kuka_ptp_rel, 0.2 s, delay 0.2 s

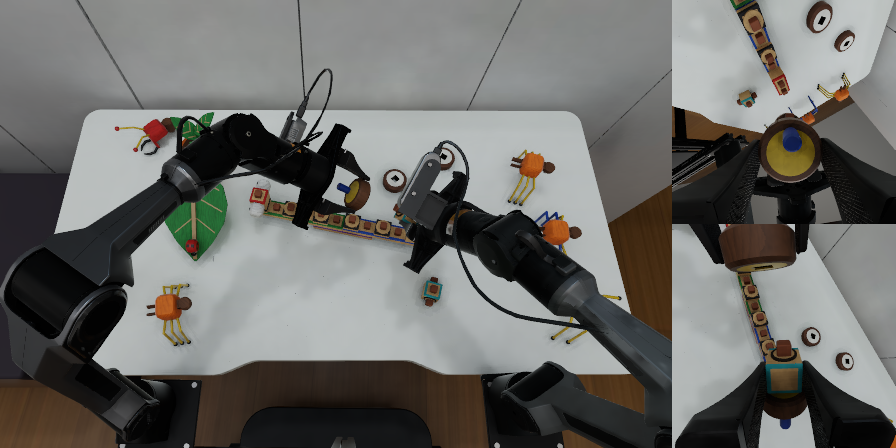R joints 27 73 -44 1 28 -35, 281 -139 199, 51 33 -80, 81 -50 31, 31. L joints -32 106 -84 -44 55 -69, 307 -40 234, -5 -73 -69, 82 -42 39, 52. Camera -1 -1 854, 38 -1 -93, -2 -100 1

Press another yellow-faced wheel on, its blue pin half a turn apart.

R: PTP_REL {A1 0.31, A2 0.16, A3 -0.29, A4 0.09, A5 0.01, A6 -0.98}
R: GRIP(0.0)
L: PTP_REL {A1 -0.87, A2 0.64, A3 0.17, A4 -0.01, A5 -0.94, A6 -0.34}
L: GRIP(10.8)
